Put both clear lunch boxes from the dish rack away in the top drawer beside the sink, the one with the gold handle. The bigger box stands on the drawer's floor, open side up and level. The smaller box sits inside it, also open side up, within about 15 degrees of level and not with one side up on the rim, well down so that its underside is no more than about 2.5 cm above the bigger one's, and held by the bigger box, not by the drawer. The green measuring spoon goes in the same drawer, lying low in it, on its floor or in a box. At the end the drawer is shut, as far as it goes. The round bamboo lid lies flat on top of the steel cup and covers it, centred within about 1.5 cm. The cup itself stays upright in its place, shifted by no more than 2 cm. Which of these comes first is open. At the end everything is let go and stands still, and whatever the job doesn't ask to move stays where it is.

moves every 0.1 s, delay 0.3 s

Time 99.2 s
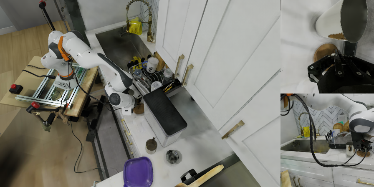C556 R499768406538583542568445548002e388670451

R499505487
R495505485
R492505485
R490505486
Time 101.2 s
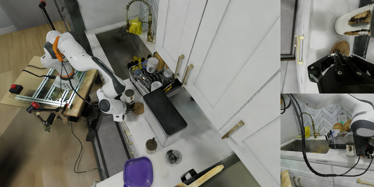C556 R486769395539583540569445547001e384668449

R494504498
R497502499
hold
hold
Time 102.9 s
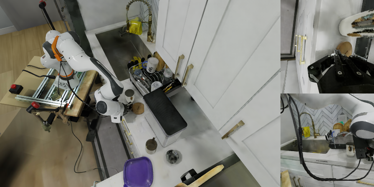C556 R484769394540582541567444548002e383667449

R542502515502481489499
R541507514502483490499
R538509512502485491499
R529508507502490493499
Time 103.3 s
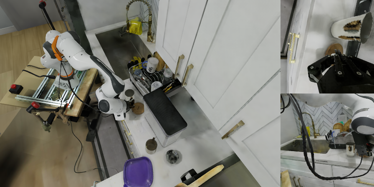C556 R490764401540578548554438557002e384668448

R525507506502493495499
R521505506502494496499
R519504508501495497499
R517504505501497498499
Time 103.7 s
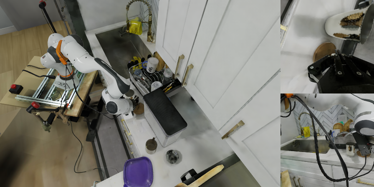C556 R497766406539575553543434562002e388673446

R515504505501498498499
R514505504
R514505505501498499499
R514506505
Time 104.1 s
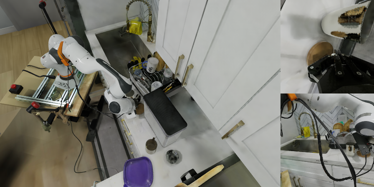C556 R500766408539574555539433563002e389674446

R514507506
R514507505500498499499
R513506502
R512506499
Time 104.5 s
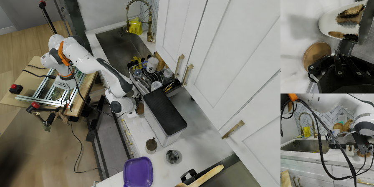C556 R501766411539573556538432563002e389674446

R511505497
R510505497
R510506497
R510506497
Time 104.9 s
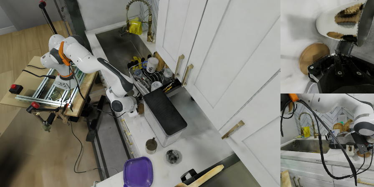C556 R502766412538573557537432563002e390675446

R509505497
R507504497
R504503498
R502501499
hold
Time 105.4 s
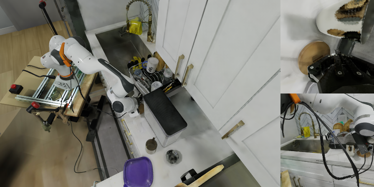C556 R504767412539573557536431563002e391676445

hold
R498499501
R498499501
R498499501
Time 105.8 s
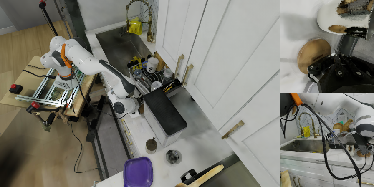C556 R505767411539573557536431563002e391677445

R498499501
R498499501
R498499501
R498499501
R498499501
R498499501
R498499501
R498499501
R498500501
R498500501
R498500501
R498501501
R498501501
hold
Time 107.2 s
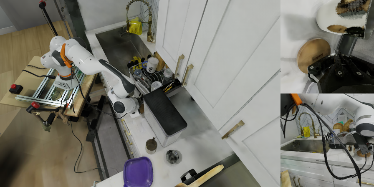C556 R505767411539573557536432563002e391677445

hold
hold
hold
hold
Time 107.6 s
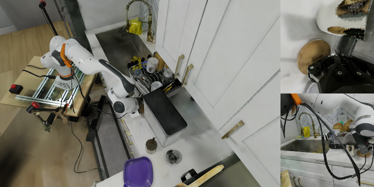C556 R504767412538573557537432563002e391677445

R501504499
R501508500
R501512500
R502515499
R503513499
R504510498
R505507498
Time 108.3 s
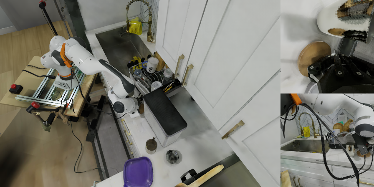C556 R504769412538573557538432563002e391677445

R505507497
R501507491
R497506484
R493505479
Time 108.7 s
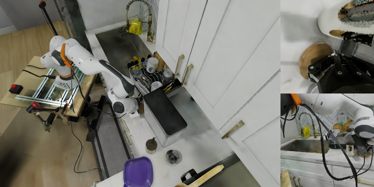C556 R503770412538573557538432563002e391677445

R490502473
R489500471
R488500472
R487500473
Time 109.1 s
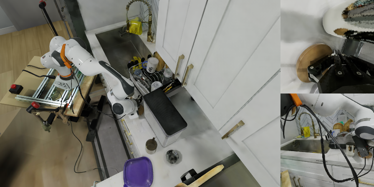C556 R502771409539573556538432563001e391678444

R487500474
R488500474
R488500474
R488500474
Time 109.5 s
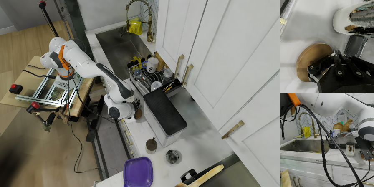C556 R498771402539574555538432563001e390679441

R487500474
R487500474
R488500475
R491500480
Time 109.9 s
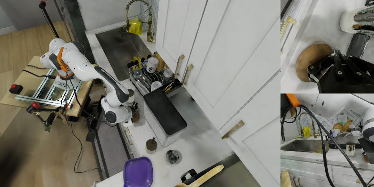C556 R494771395539574555538432563001e389680439

R493500483
R494500486
R494500486
R495500488
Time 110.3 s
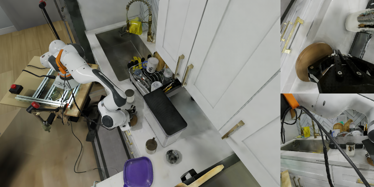C556 R491771390540573555538432563001e388682436

R494500488
R494500488
R493500487
R494500489
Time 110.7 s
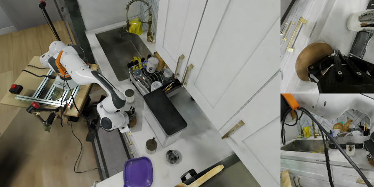C556 R490771387540573555538432563001e387683435

R496500491
R497500494
R498500495
R498500496
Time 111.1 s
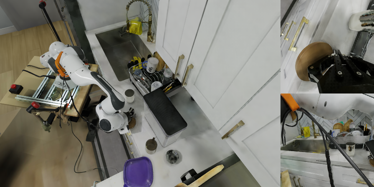C556 R489771385540573555538432563001e387684434

R498500496
R498500496
R499500496
R500500498
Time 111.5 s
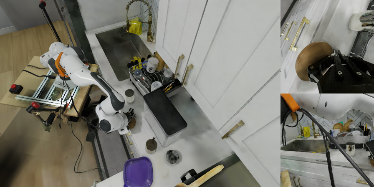C556 R489771385539573556538432563001e387685434

hold
hold
hold
hold
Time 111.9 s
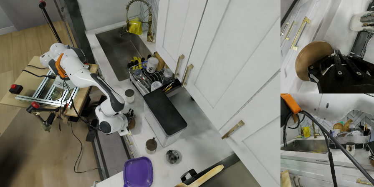C556 R488771384539573557536432563001e388687433

R500489502
R501478503
R498470501502505497499
R494465499503509495499
R487469496506515491514
R482476494508520488509
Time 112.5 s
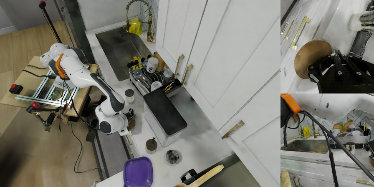C556 R489769383539573557535432564001e387686433

R478483494509523486513
R476487496508523485500
R476489498508523485512
R477488499508523485508
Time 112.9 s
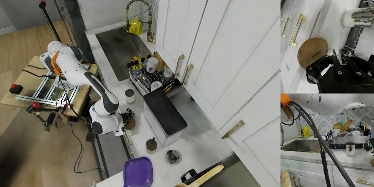C556 R486762378554565554537424554011e382680433

R477488499508524486512
R476488499507524486506
R476489499507524487510
R475491500507524487505
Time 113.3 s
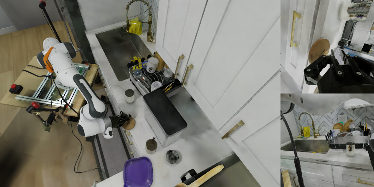C556 R481760373574550546533414539024e375674434

R474494502507524487507
R474498504508524487500
R473502507508523488500
R472506510508523488500
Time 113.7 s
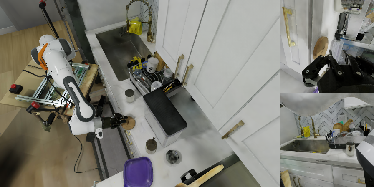C556 R476757369589534532526407526035e369669436

R472508512508523488500
R472509514508523488500
R471509515509523488500
R470509515509523488500
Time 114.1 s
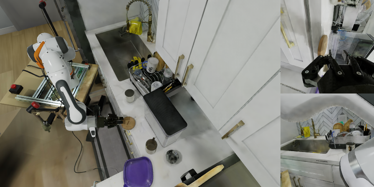C556 R470759368598518513516402514037e366666437

R475513514507519490500
R481515513506514493500
R486515511504510495500
R491512508503507497500
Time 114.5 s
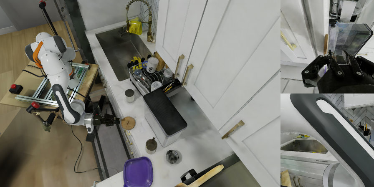C556 R464763369600504493504400504037e364666437

R495513507503505499500
R497512506503504500500
R498512506502504500500
R498512505502503500500
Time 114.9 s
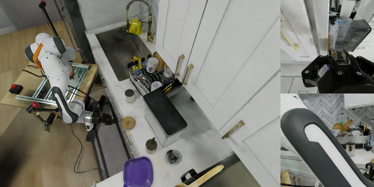C556 R461766370599499487500400502037e363666436

R499513505502503500500
R499514504502503500500
R499511503502503500500
R499508503502502500500
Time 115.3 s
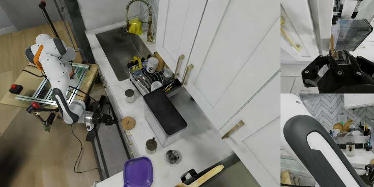C556 R462769371599499486499400501037e364668435

R499506502502502501500
R499504502502502501500
R499504503502502501500
R499504503502502501500
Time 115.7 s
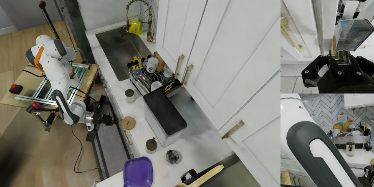C556 R462771371599499486499400501037e364669434

R499504503502502501500
R498504503
R497503503
R497502502
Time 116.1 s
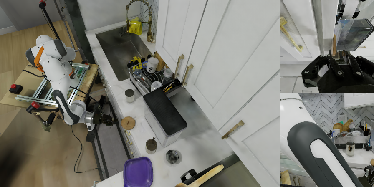C556 R462771371599499486499400501037e364669433

R498500501
hold
R500498500
R500497501
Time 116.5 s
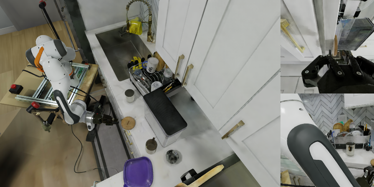C556 R461772371599500484499400499037e364669433

R500497501
R500497500
R500498501
hold
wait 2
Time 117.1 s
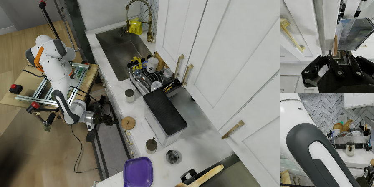C556 R461772371599500484500400500037e364669434

hold
hold
hold
R506500499
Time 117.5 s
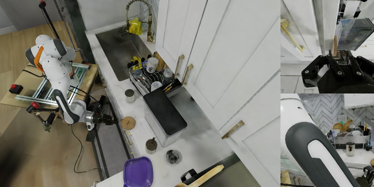C556 R461771371599500484500400500037e364668434

R511500498
R515500498
R517500497
R515501496
R514502495
R513503494
R512503494
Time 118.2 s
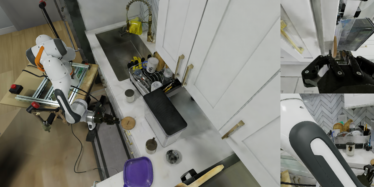C556 R464771372599500484500400499037e365668434

R513504494
R514505494
R513505494
R511506494
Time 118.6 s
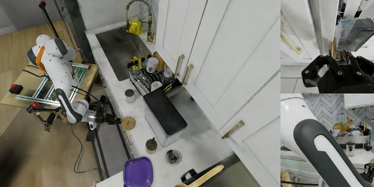C556 R466770372599500484500400500037e365668435

R508507494
R506507494
R506507494
R506507494
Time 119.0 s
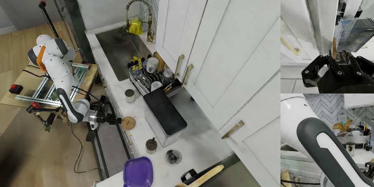C556 R468770372599500484500400500037e366669435

R506507495
R504506497501500500463
R502503498501500500463
R500501499500500500466
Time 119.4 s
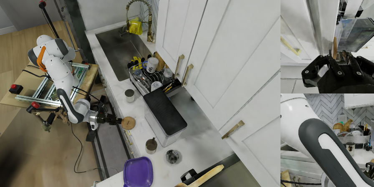C556 R469771371599500484500400500037e367670434

R499499499500500500475
R498498500500500500484
R498499500500500500490
R498499501500500500490
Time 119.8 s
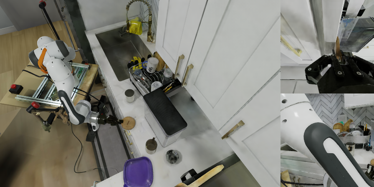C556 R470772370599500484500400500011e367671433

R499499501500500500490
R499499501
R499499501
R498499502
R498499502
R498499502
R498499502
R498499502
R499499502
R499499502
R499499502
R499499502
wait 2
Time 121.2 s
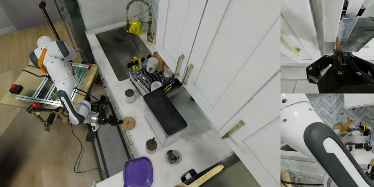C556 R470772370599500484500400500011e367671433

hold
hold
hold
hold
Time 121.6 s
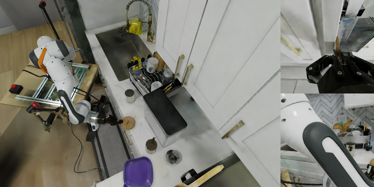C556 R469772370599500484500400500011e367670434

hold
R501480502
R501462504
R500448513500498500490
R499441521501496500490
R496446535501492501490
R494455546501489502490
R491463554501487503490
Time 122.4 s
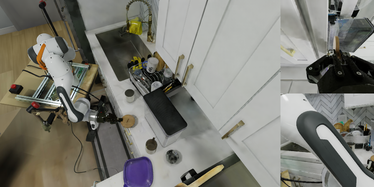C556 R470763371599498485498400501011e366666438

R490467557501485502490
R491471556501486502490
R493475554501487501490
R495483540501491501490
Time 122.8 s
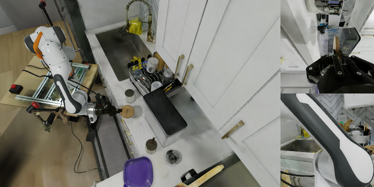C556 R469749383600498494498400501011e362657450

R497489539501493501490
R499493540501494501490
R501498542501495501490
R502501541501496501490
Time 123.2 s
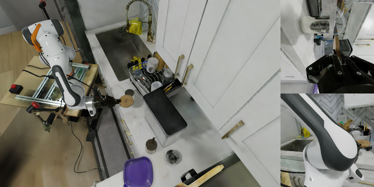C556 R467742397600499505499400500011e359651460

R502500529
R503501523
R504501519
R504502517
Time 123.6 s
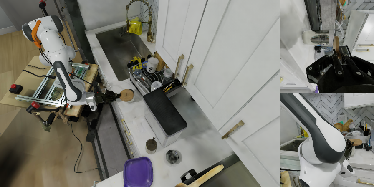C556 R467742409600500510500400499011e358650465

R504501514
R505502510
R507503506
R508505504
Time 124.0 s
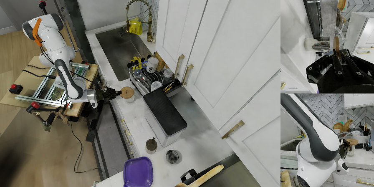C556 R467744414599500510500400497011e358649467

R507504502
R508506501
R509508499
R510509499
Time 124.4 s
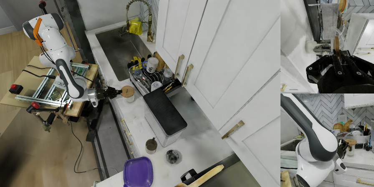C556 R468744416599500510500400498011e358649467

R510508499
R509507498
R508505497
R508504496
